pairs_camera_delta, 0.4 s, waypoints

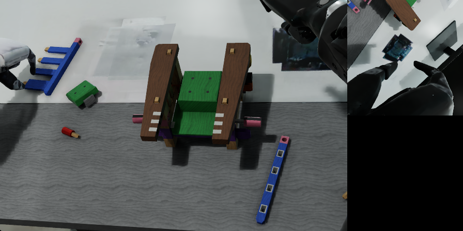R 142 -135 656, 12 6 99, -62 -77 12, 25, tips 3 89 173, 5 138 185, -7 91 119, -28 92 121, -46 95 119. L -317 -78 1030, 20 58 79, 39 -78 48, 32, tips 14 102 164, 16 158 170, 22 103 108, 41 105 108, 58 110 105. Camera 720, -19 -61 -77

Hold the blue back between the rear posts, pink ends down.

R: position x=+0 y=+0 z=+0 rotation rx=+0.0 ry=-0.1 rz=+0.1 grip=+6 thumb thumb_x=+0 thumb_y=+0 thumb_z=+0 index index_x=+0 index_y=-1 index_z=+0 middle middle_x=+0 middle_y=+0 middle_z=+0 | L: position x=+0 y=-5 z=+11 rotation rx=-3.8 ry=+0.0 rz=-4.6 grip=+5 thumb thumb_x=+0 thumb_y=+0 thumb_z=+0 index index_x=+0 index_y=+0 index_z=+0
